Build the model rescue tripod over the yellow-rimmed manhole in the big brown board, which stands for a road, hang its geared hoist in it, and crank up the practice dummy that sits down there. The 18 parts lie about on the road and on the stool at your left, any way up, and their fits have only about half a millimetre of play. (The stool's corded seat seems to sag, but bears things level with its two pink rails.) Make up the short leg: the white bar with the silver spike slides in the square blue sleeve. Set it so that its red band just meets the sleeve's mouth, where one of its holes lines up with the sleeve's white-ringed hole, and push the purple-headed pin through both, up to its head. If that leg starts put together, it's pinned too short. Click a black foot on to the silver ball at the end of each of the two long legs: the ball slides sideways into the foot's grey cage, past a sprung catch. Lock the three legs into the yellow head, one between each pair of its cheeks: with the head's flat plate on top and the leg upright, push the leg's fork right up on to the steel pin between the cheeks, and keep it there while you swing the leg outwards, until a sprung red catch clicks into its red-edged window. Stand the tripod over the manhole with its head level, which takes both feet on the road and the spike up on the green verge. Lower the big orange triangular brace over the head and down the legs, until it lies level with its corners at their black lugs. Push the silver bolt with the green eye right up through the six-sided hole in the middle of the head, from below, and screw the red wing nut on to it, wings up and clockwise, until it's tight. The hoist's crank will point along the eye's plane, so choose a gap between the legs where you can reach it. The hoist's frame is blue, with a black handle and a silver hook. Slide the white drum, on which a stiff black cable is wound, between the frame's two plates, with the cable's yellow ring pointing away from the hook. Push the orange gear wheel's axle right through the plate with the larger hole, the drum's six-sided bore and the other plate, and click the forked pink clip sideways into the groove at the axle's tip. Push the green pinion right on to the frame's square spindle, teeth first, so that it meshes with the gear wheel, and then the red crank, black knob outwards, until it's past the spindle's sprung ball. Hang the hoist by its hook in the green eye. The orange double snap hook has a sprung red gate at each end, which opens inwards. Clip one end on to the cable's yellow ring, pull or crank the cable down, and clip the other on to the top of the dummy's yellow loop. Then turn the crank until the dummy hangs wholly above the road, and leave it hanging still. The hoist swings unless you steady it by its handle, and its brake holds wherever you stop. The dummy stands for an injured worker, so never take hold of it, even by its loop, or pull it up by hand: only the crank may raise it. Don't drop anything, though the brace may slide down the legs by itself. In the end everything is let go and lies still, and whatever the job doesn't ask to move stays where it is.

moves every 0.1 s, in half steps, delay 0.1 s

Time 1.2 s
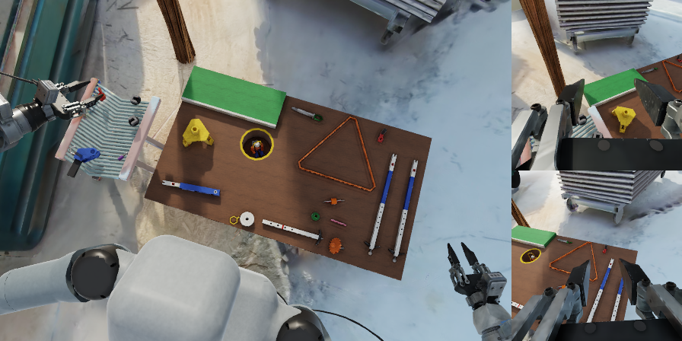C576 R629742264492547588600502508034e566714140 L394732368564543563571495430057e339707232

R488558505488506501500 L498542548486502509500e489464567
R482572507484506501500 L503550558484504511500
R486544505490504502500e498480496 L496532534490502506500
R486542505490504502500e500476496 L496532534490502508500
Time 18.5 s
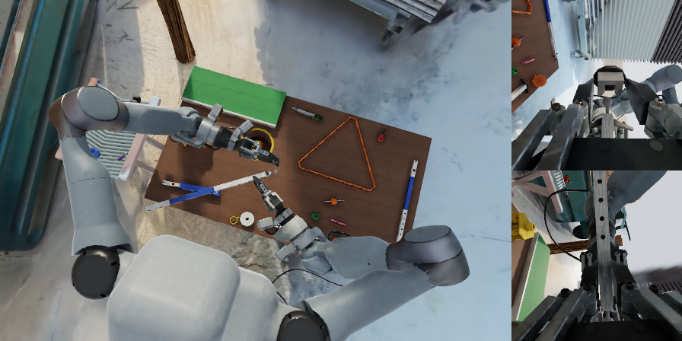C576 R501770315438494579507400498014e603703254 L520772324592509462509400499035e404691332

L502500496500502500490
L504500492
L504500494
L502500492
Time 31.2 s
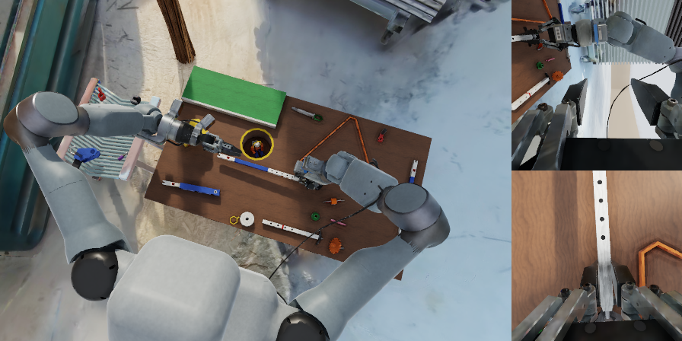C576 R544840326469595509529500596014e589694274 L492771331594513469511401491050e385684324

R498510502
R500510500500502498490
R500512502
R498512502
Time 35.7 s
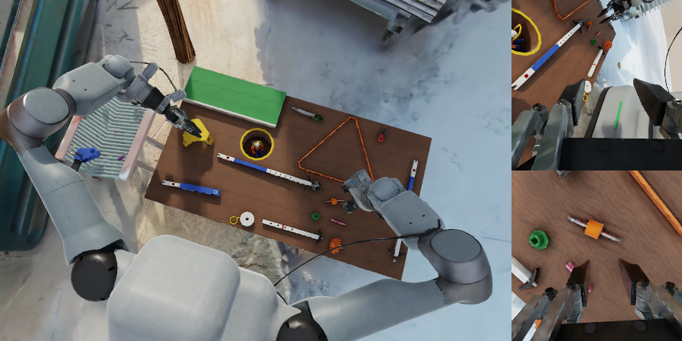C576 R588835299486599503586511549034e605687246 L456779351575548454513421439055e383681322

R553502474492522494500 L453508532520510505500
R557500469492528494500 L443510535524516507500
R553500476494522494500 L451506532520512507500
R551500474494522496500e494484508 L451508532520512507500
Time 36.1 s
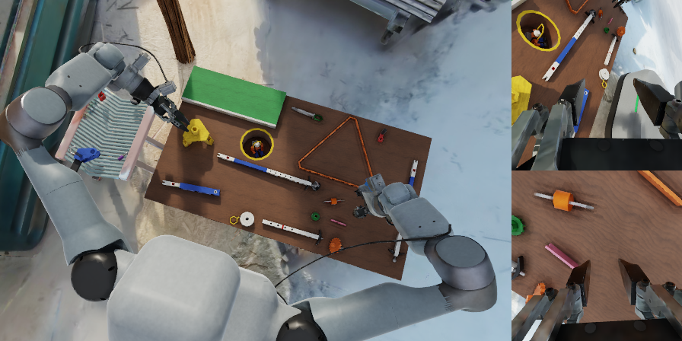C576 R598835292489599499594511532034e606685244 L446781358568558455509433426055e383681322

R557500471494526496500e491480514 L443510533522516509500
R559500473494520494500 L453506532518512507500
R555502472494520494500 L453506532520512507500e492504496
R559500469492526494500 L441510535522516507500e488504495
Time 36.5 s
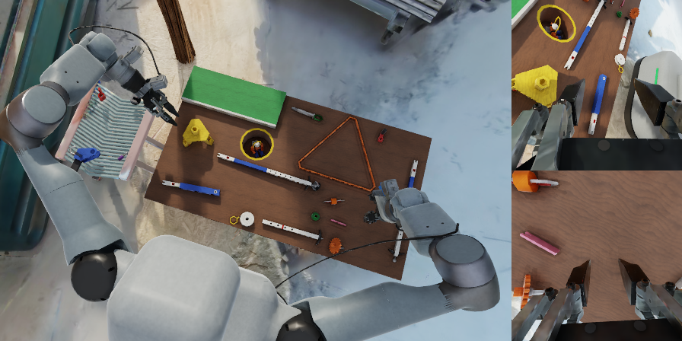C576 R606835287491600496598510519034e605683245 L437783363560567457505443418055e383681322

R553502472494522494500e491488520 L455504532518510503500
R553502474494522494500e485486531 L453508530520512507500
R563500467490524494500 L443512533524516509500
R557500471492522494500 L453504530518512505500
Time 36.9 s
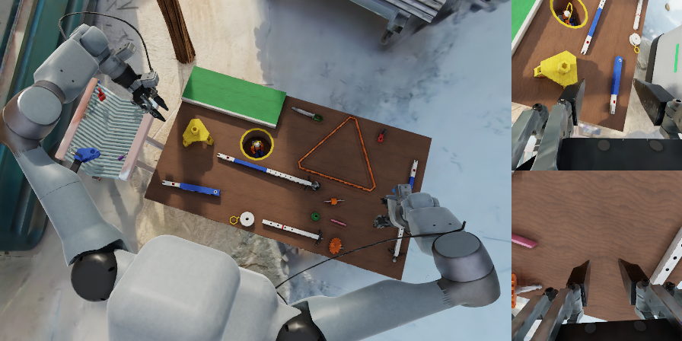C576 R618836280493599491600507499034e604683246 L425785371553576463497458409055e382681321

R555500474494522494500 L449506530518510505500
R557502467492526496500e489500525 L439512535522514509500
R553502472494522496500e484498539 L449508528518512507500
R559500471494520492500 L453506530520512507500
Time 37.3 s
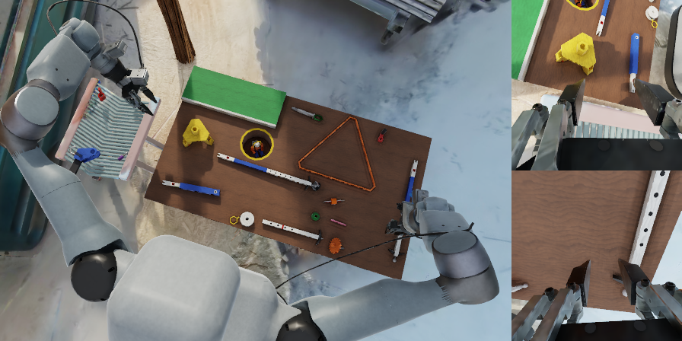C576 R626836275493599487599505484034e604684248 L417786376547583469491469405055e381680320

R563500467492526492500 L441510535524514507500
R555502470492520494500e491512522 L451506526518512505500
R530500489498508496500e484504537 L453506526516512507500
R512498501 L451506530520514507500
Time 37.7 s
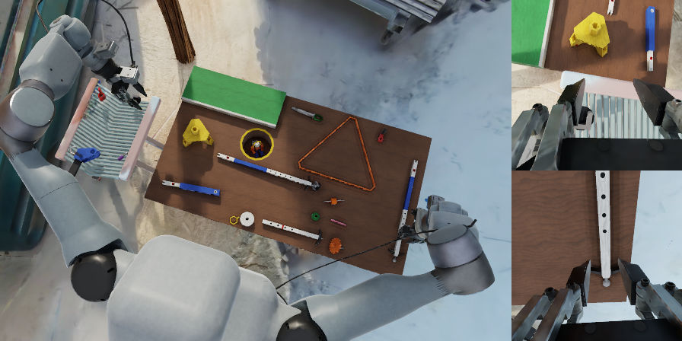C576 R634836270495599484596501471034e602685252 L407788382540588477483483403055e379679319

R504500502 L451506528518512507500
Re483500531 L471504513510506504500
Re478500541 L478504511508504504500
R504498498 L475504513508506504500e504492500
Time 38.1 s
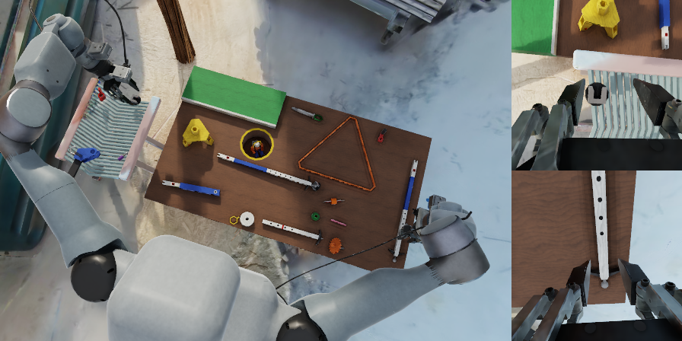C576 R634836271495599485596501471034e600684257 L400789387536592484477492403055e379678319

R504500496 L474504509508506502500e504492500
Re485504525 L478502511508504504500
R498500504e481504531 L484502507506504504500
L488502503
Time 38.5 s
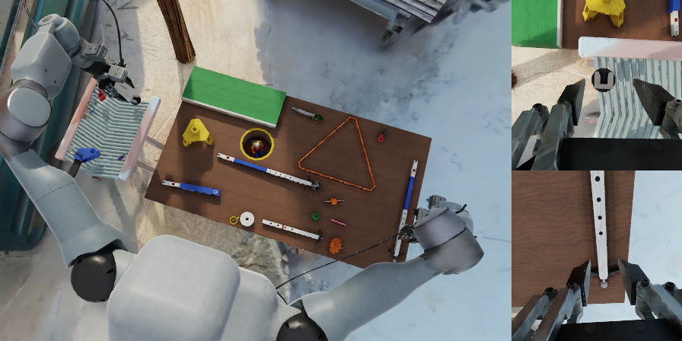C576 R635836270495599485596500471034e597684261 L396790389534593488474497404055e379677318

L488502503502504502500
L488502505504502502500
Re483508527 L488504505504502502500
Re481508531 L488502503504502502500
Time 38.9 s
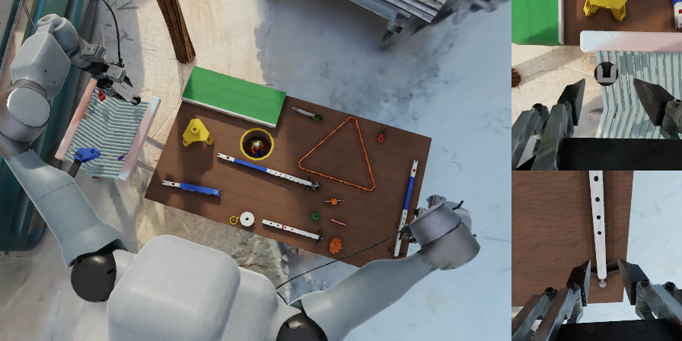C576 R634836271495599485596501471034e596684263 L394790390533594490472499404055e379677318

R504500496 L492502500
R502502496 L496502498
L498502496
hold
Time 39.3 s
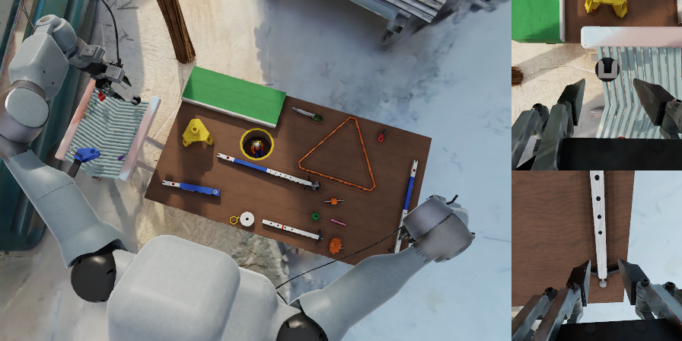C576 R634836270495599484596500471034e594685266 L393790391533594491472500404055e378677318

hold
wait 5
R500504500 L502504500
R500508500 L504508502
R500510500 L504510500500502500500
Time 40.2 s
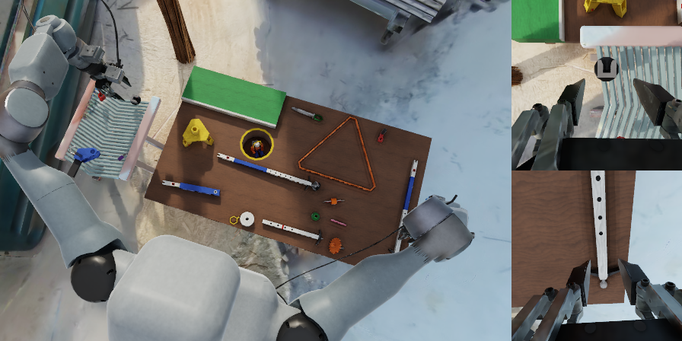C576 R634837270495599484596500471034e594685267 L393791391533594491472500404055e378677318

R500508500e489512517 L504508502
R500508500e487512521 L504506504
R502508496 L506508504502500500500
R504510494 L506510504
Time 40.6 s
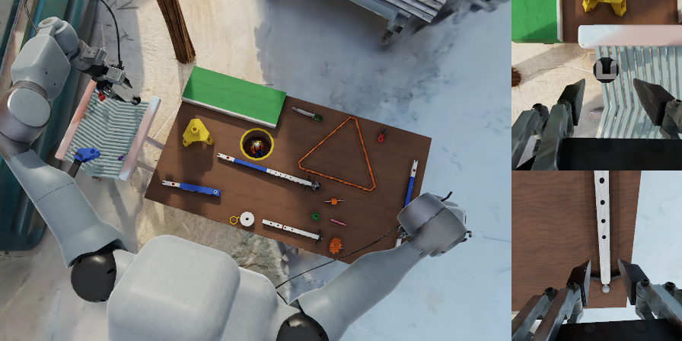C576 R634839270495599485596500471034e592687269 L394792391533594491471501404055e378678318

R502508496 L506508500
R500508500 L504508500e492508496
R500510500e493512512 L506508500e492508496
R500510498e491514514 L506510500
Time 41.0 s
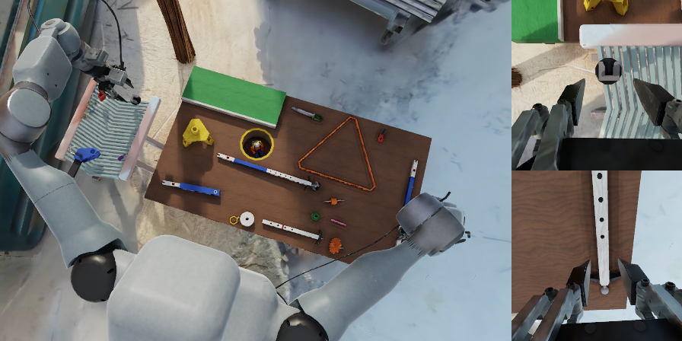C576 R634841271495599485596501471034e592689270 L394794391533594491471501404055e378679318

R502508494 L504510498
R504508494 L504510500
R502508496 L504510500
R500510498 L504512500
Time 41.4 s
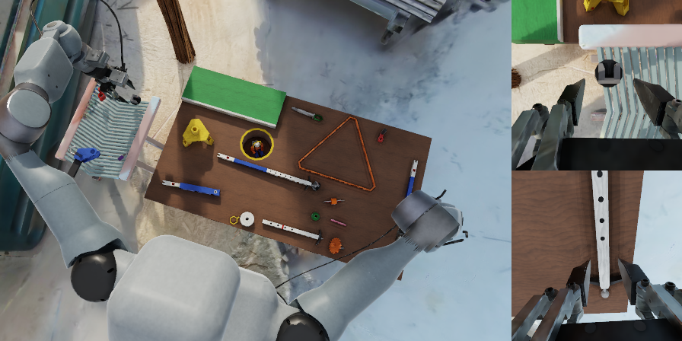C576 R634842270495599484596500472034e591691271 L395796390533594491471501404055e378680318

R500508498 L506508500
R502508498 L506508500
R502508498e492512510 L506508500
R502510498e493514512 L506510500e494510498
